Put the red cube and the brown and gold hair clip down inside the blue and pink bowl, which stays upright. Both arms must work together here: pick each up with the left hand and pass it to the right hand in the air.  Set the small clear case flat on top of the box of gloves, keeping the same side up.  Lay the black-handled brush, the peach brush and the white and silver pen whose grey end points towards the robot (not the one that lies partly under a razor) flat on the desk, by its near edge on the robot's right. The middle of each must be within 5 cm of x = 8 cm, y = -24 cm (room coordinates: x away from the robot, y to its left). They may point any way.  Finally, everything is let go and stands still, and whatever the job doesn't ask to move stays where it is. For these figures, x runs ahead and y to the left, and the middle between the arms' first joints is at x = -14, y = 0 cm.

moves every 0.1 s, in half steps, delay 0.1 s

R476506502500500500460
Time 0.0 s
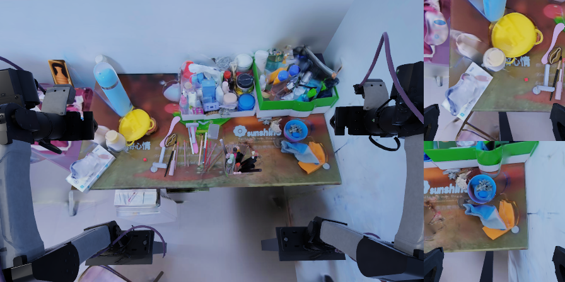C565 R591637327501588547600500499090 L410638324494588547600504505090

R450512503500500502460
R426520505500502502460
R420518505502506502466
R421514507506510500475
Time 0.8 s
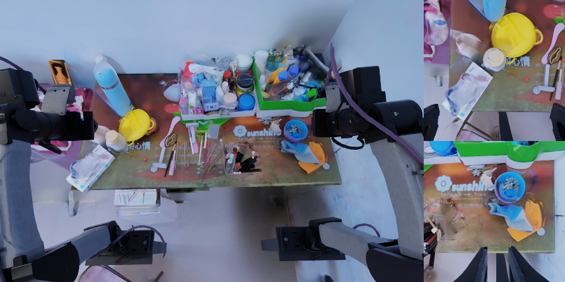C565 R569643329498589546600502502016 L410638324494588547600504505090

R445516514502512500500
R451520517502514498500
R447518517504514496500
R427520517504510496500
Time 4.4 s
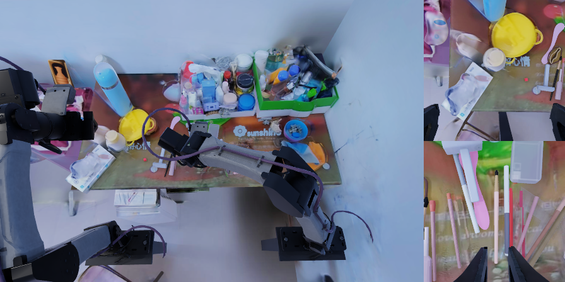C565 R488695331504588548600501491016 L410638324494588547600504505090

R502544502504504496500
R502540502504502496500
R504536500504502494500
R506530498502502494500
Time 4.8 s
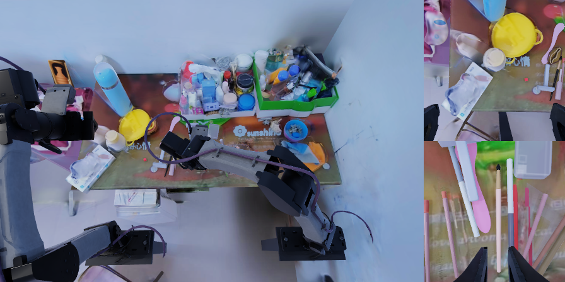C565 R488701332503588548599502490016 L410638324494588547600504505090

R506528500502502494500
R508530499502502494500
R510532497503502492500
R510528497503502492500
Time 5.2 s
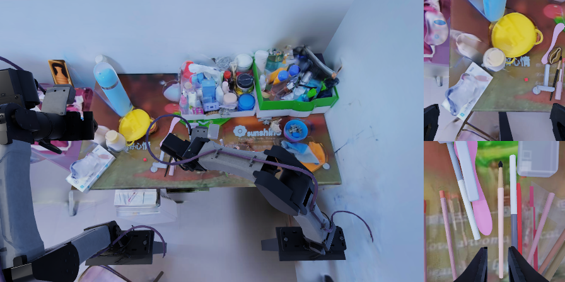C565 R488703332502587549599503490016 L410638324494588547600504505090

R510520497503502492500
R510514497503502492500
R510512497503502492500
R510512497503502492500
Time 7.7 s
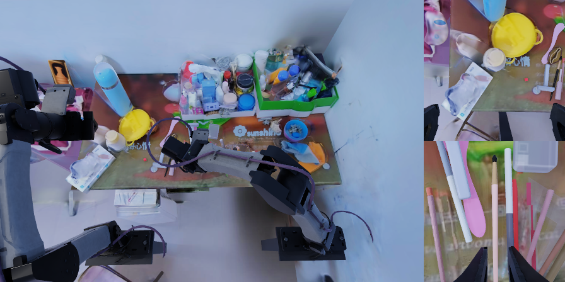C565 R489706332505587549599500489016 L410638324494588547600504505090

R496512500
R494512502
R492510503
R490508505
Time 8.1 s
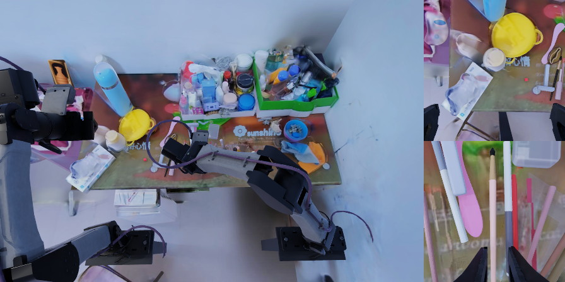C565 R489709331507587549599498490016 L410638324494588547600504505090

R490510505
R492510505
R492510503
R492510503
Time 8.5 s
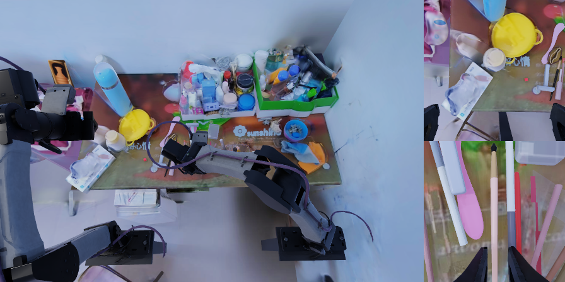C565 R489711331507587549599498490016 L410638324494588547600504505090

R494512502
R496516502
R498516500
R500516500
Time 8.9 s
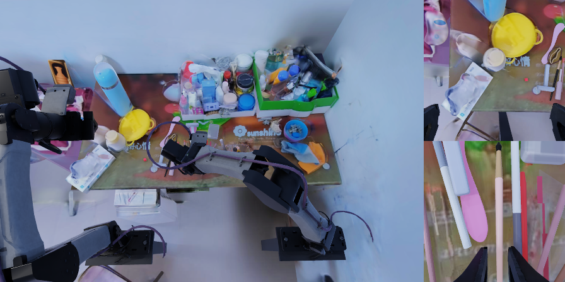C565 R488712332506587549599499490016 L410638324494588547600504505090

R502516498
R504520496
R506522496
R500500500500500500500
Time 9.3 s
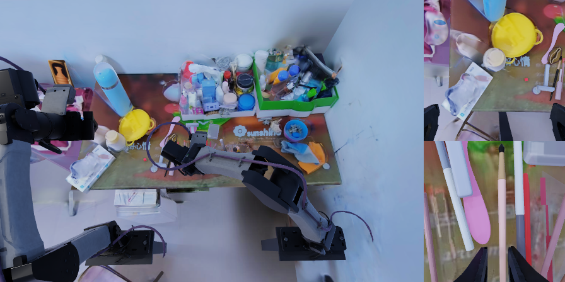C565 R487712332505586551599500490016 L410638324494588547600504505090

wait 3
R500494500
R498488500
R498482500
R498476502496502502500
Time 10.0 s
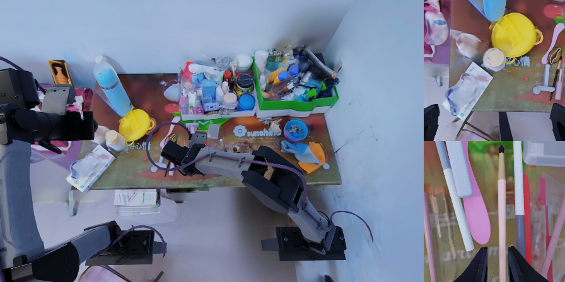C565 R488712332506586551599500490016 L410638324494588547600504505090

R496478502
R496482500
R500500500500500500500
R500500500
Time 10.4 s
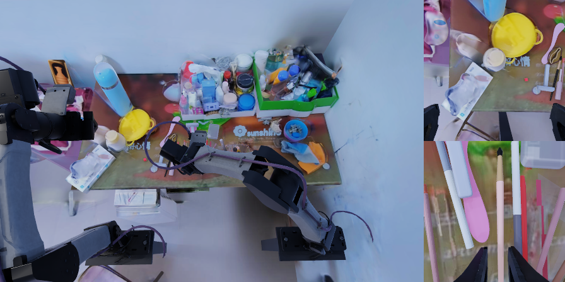C565 R488711332507586550599498490016 L410638324494588547600504505090

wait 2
R502504498
R502508498
R504512496
R504514496498500502500
R504516494
R502516496
R500516496
R500518496498502504500
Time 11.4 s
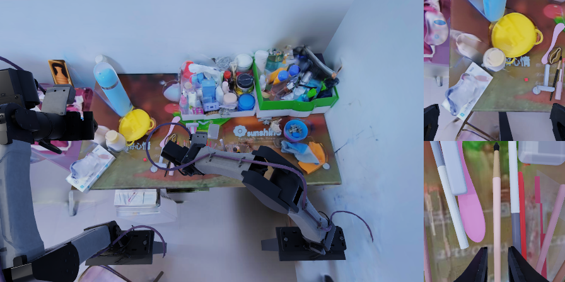C565 R488712332507586550599498490016 L410638324494588547600504505090

R502518494
R503518492
R500500500500500500500
hold
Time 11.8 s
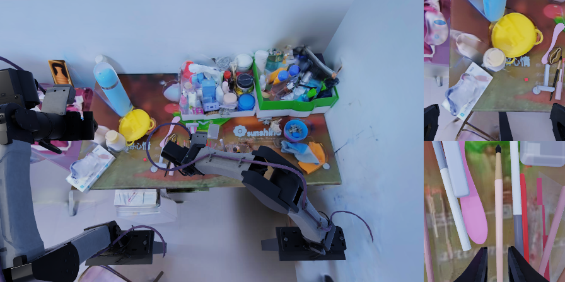C565 R488712332506586551599499489016 L410638324494588547600504505090

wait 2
R500500500500500500495
R500500500500500500495
R498500500500500500495
R498500500500500500495
R498500500500500500495
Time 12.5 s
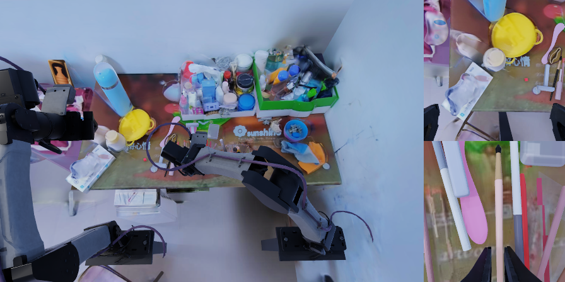C565 R488712332506586551599499489008 L410638324494588547600504505090

R498500502500500502495
R498500500500500502495
hold
R500500500500500500508
hold
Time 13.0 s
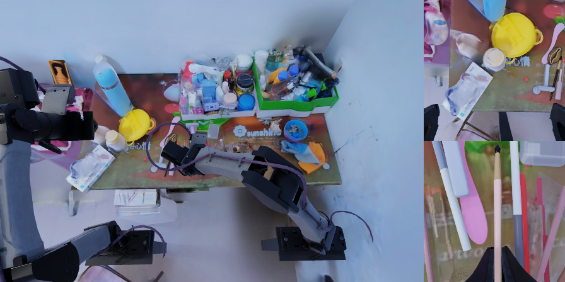C565 R488712332506586551599499489006 L410638324494588547600504505090

hold
hold
R500474500500500500490 L516516495500502500460
R500448500 L533532492502504500460
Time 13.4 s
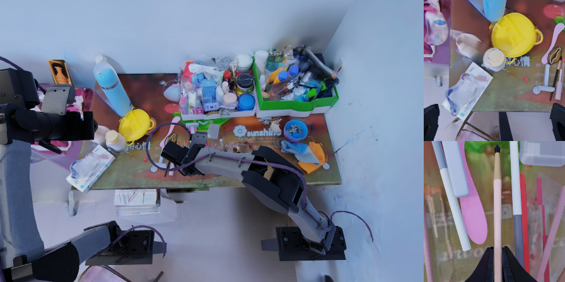C565 R488712332506586551599499489006 L410638324494588548600504505080

R500418506500496502496 L547550485502506498460
R499394510500492504496 L551552483506506498469
R501374514498490506496 L549550487508504499478
R499388512499490508496 L532534494508500501493
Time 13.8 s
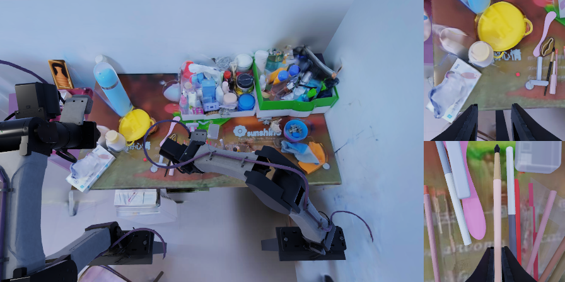C565 R488706332508586550600496491006 L418646322499588547600502498023

R513396523497488508496 L530536496508500501500
R530406530494486504496 L532544496508500501500
R536402538492482503496 L543558491508502501500
R524410532494484506496 L530542494506500500500
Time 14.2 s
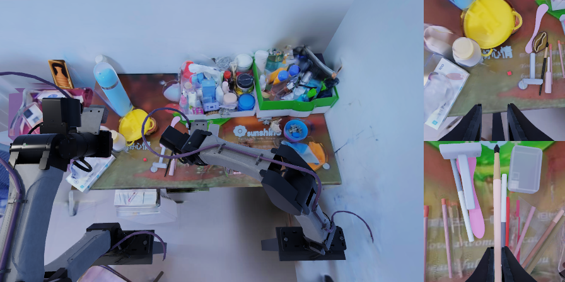C565 R492693336506588548600495497006 L426656319501588548600502493020

R528408530495482508496 L528538498508498501500
R536412528495480508496 L532542500508500501500
R548410535495478508496 L543558493506502500500
R538418533497482510496 L528544494
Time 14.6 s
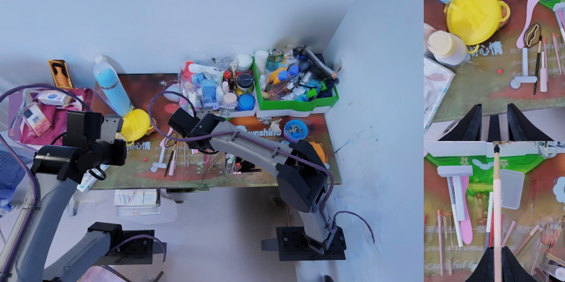C565 R496686341503589546600495503006 L431663318503587548599502490020

R544422529499480510496 L526540498508498501500
R546428525499478510496 L530542498510498501500
R560428526499476510496 L541556493508502501500
R551440519499480508496 L528544496506500500500
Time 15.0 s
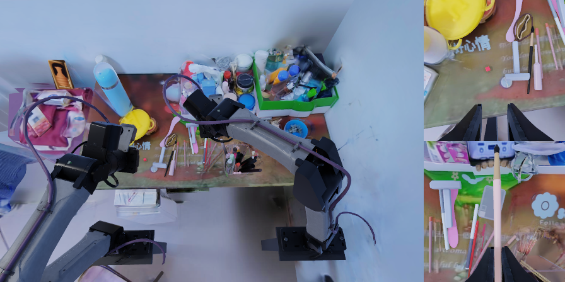C565 R504678346499590544599496510006 L437672316505587549599502486020

R559452514500478506496 L526542500508498499500
R564462506500476506496 L530544502510498499500
R576464503500474506496 L538560496508502499500
R555460510503480510496 L528544498508498499500
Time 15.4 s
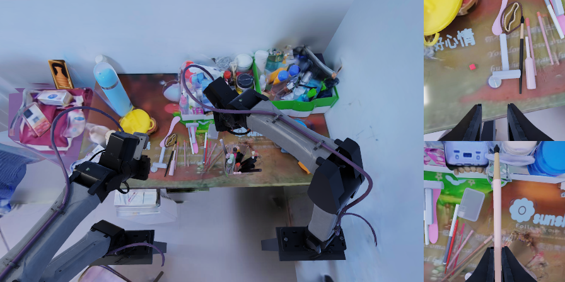C565 R518674349497591541598495518006 L444682313507587549598502482020

R554462507507478512496 L526544502508498499500
R554474500507476512496 L530550504510498499500
R569482490505474512496 L534566498508502499500
R552474499507480512496 L524552500506500498500
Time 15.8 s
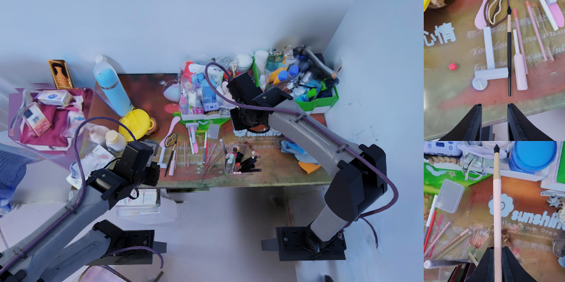C565 R528673349494592539597496524006 L449689312509586550598502479020

R546478495511478513496 L514550507508496499500
R543488485513476513496 L507554514510494497500
R556498472511474513496 L503574508508496499500
R543488487511478513496 L502558506506496500500
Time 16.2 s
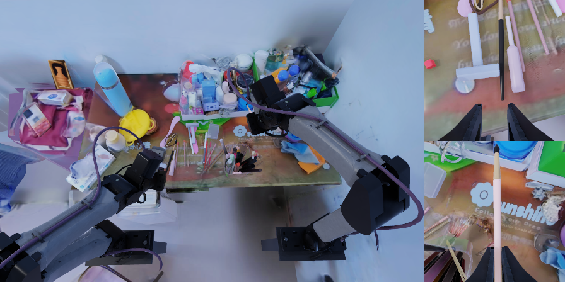C565 R539675346491592538595497531006 L451699311509586550598502478020

R537490486515478513496 L505524512510498499500
R531498478515476513496 L507496518512498497500
R543512463513474513496 L501494512510496497500
R531498478513478513496 L496500504
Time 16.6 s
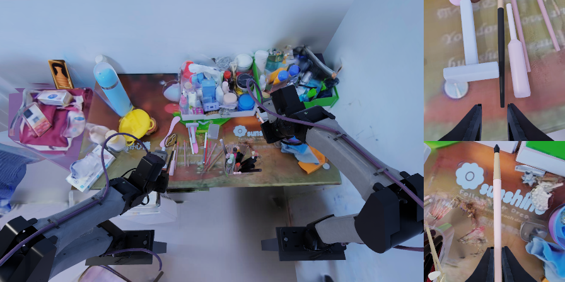C565 R549679340487592537593498537006 L452704312510585552598502478020

R526500478515478513496 L494504500
R520506471517476513496 L492504497
R531520456515476513496 L490506495
R520508469515478513496 L490506495
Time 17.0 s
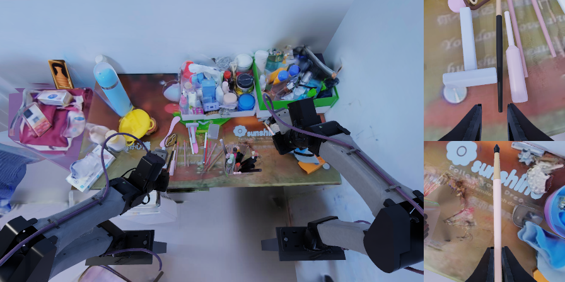C565 R558685332483591537590499544006 L453704313511584553598501478020

R514508471515478513496 L490506495
R510514467517476513496 L490506495
R517526453515474513496 L490506495
R508516464515478513496 L490506495
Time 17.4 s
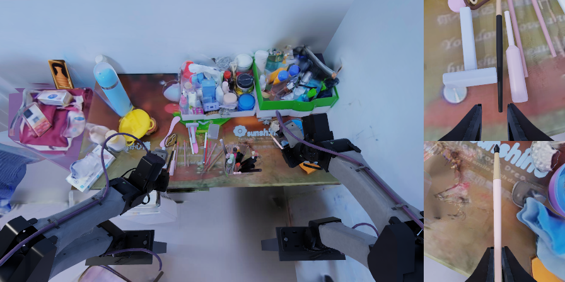C565 R563690325479591537587500549006 L453704313511584553598501479020

R502518470515476513496 L492504495
R498524468517476513496 L496502498
R503534458515476513496
R498524466515478513496
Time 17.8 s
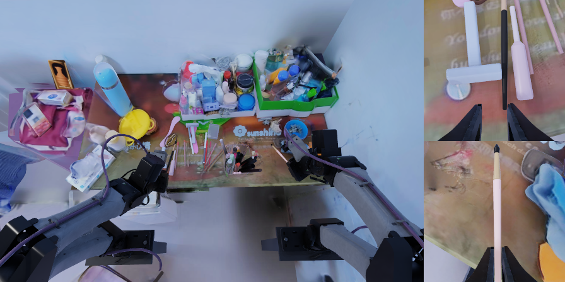C565 R567697317475590535584501555006 L452705312509584553598502480020

R491520485517480513496
R486520501517482511496
R486522505515486511496
R486518507515488511496
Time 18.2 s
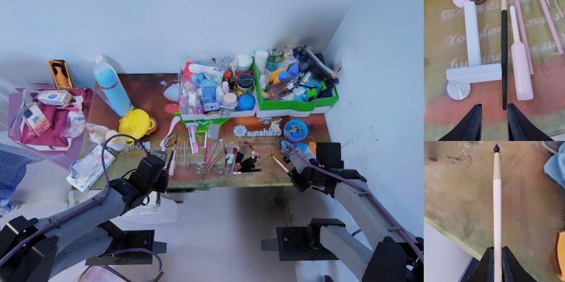C565 R568704311471589534580502560006 L452705312509584553598502480020

R487514509515490511496
R487508509513492511496
R487506511513492511496
R487506509511492511496
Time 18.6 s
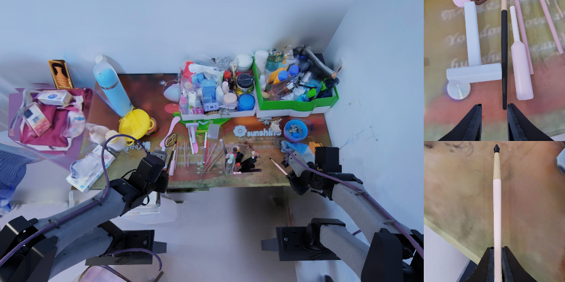C565 R568708311470589535578502562006 L452705312509584553598502480020

R488506507511494511496
R488506505511494511496
R488500507511494509496
R487496509509494509496
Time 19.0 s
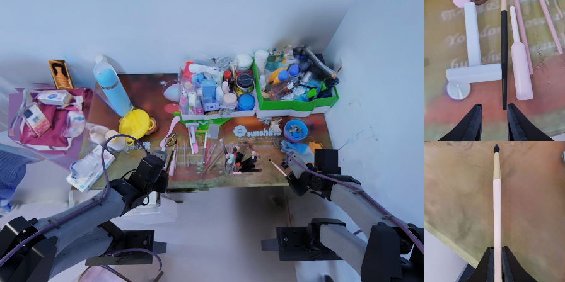C565 R569710310470589535578502563006 L452705312509584553598502480020

R487492511509494509496
R487490509509496511496
R488490507509496511496
R486490505509496511496
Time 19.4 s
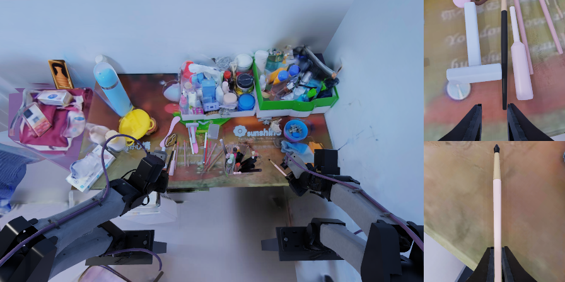C565 R569711311469588536578501563006 L452705312509584553598502480020

R486490505507496510496
R486490505507496509496
R486490505507496509496
R488490505507496509496
R488490505507496510496
R488490505507496510496
R488490505507496509496
R488490505507496509496
R488490505507496509496
R488490505507496509496
R488490505507496509496
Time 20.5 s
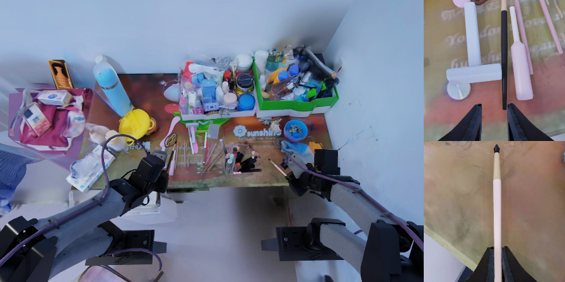C565 R568711311469588536578501563006 L452705312509584553598502480020

R488490505507496509496
R492492505506496506496
R494496504504498504496
R498498502
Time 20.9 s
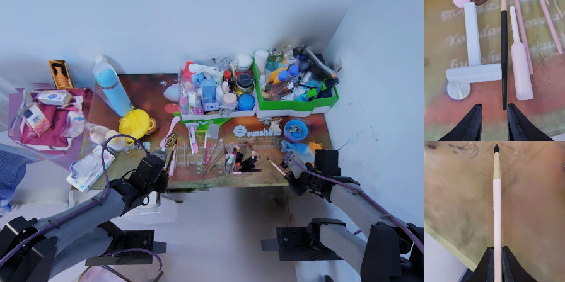C565 R567710311466586537576502565006 L452705312509584553598502480020

hold
R498504498
R500510496
R500512496
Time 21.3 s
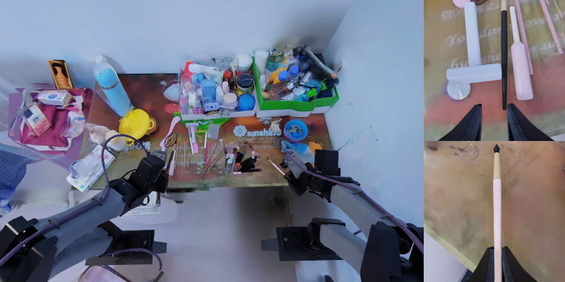C565 R567710311466586538576502565006 L452705312509584553598502480020

R500514498
R500514500
R500516502
R500516502
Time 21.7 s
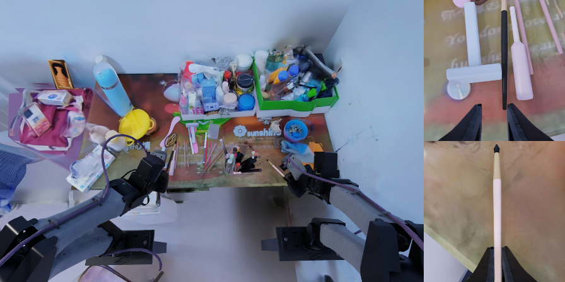C565 R567712311465586538576502565006 L452705312509584553598502480020

R502520498
R500500500500500500496
R500500500500500500496
hold
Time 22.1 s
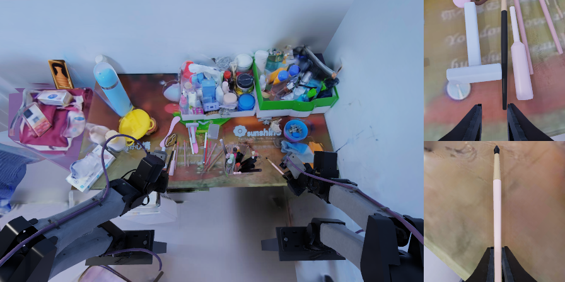C565 R566712313464584540576501565006 L452705312509584553598502480020

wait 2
L502504500
L506508502
L506510502
L508514503
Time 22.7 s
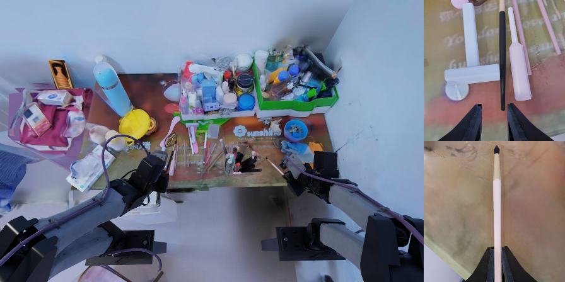C565 R566712312464584540576501565006 L453705313510584554598502479020

L508516503
L506514502
L502514502
L500514502
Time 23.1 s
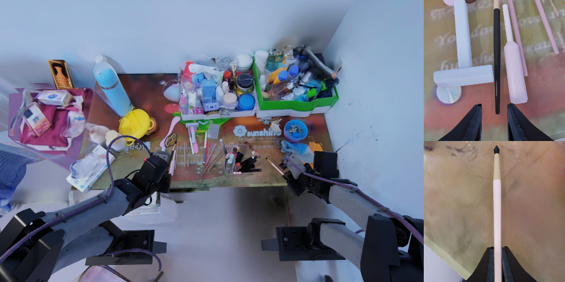C565 R566712312464584540576501565006 L454707313510584553598502479020

L498518502
L498520502
L498520502
L500518502
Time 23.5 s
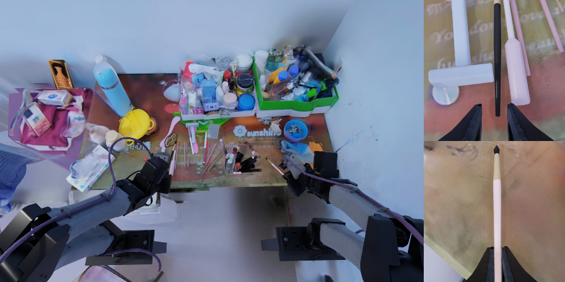C565 R566712312464584540576501565006 L454709313510584553598502479020

L498516502
L498514502
L498512502
L498512500
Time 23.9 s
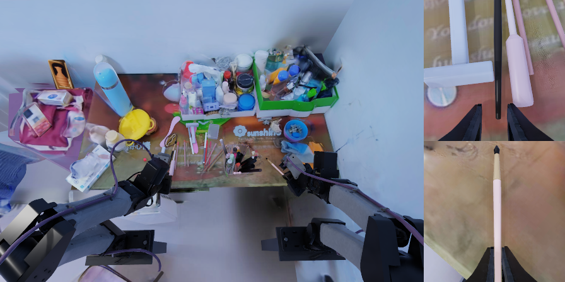C565 R566712312464585540576501565006 L454711313510584553598502479020

L498514500
L496514498
L496512498
L494512496
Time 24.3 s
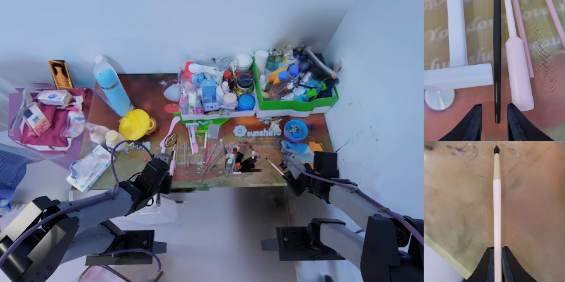C565 R566712312464585540576501565006 L454711313510583555598501479020

L500500500500500500500
hold
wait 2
L502500498500500500495
L504500498500500500495
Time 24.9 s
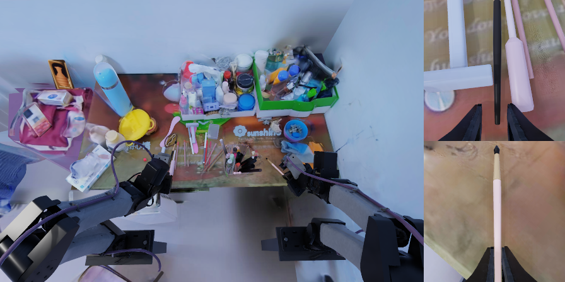C565 R566712312464585540576501565006 L454711313511583555598501479018

L502500498500500500495
L500500500500498500495
L498500502500498500495
L498500502500498502495
